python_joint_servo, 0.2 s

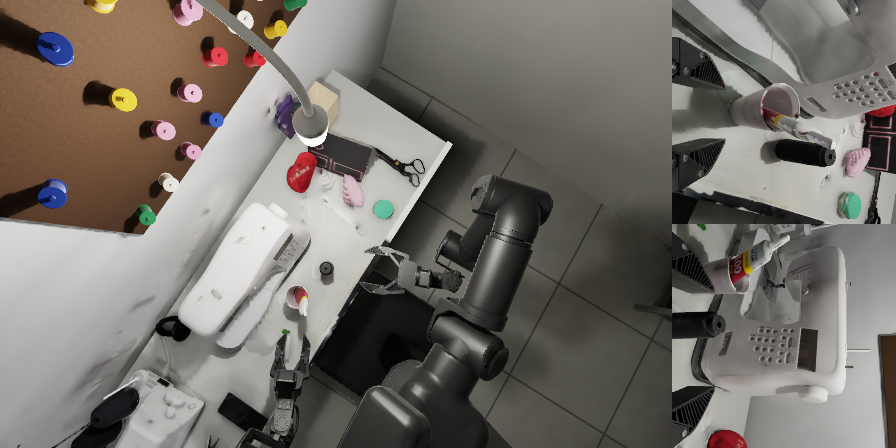R joints 46 -108 44 -134 -14 -55 -66, 246 -239 194, 87 42 -24, 43 -90 -1, 86. L joints -17 62 -30 -155 75 63 18, 285 49 155, 38 -61 -70, -87 -49 -5, 50. Camera 316 -211 1154, 6 -9 -99, -82 -57 0
right.servo_j([0.799, -1.886, 0.762, -2.341, -0.250, -0.955, -1.158])
right.gripper.move(0.086)
left.servo_j([-0.302, 1.086, -0.515, -2.703, 1.316, 1.103, 0.322])
left.gripper.move(0.050)

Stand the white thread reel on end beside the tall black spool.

left.servo_j([-0.502, 0.948, -0.551, -2.570, 1.663, 1.351, 0.579])
